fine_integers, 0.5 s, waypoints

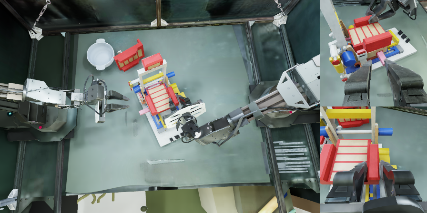R 21 -41 120, 73 27 -63, 34 -94 0, 20. L 9 138 140, 1 -91 -42, -100 -2 0, 20. Camera -204 20 861, 26 -1 -97, -6 -100 -1
2133,-4143,12005,-26631,-4668,-12777,1988,880,13759,14045,15328,-15077,9829,1998

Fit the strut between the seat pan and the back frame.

1897,-4107,11660,-26677,-4814,-12649,3638,857,13768,14020,15313,-15069,9842,2010
